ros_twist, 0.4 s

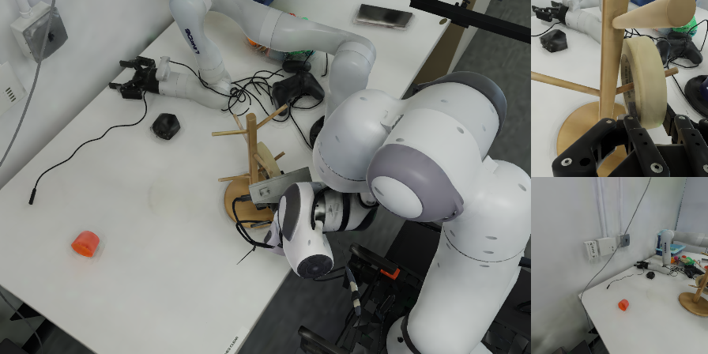R 461 -156 138, 63 -62 -47, -65 -75 12, 31. Camera 100 451 1261, 29 -45 -84, -84 -54 0

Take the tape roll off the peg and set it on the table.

twist: {linear: {x: -0.011, y: -0.016, z: 0.011}, angular: {x: 0.00, y: 0.00, z: 0.01}}
gripper: {position: 0.000}
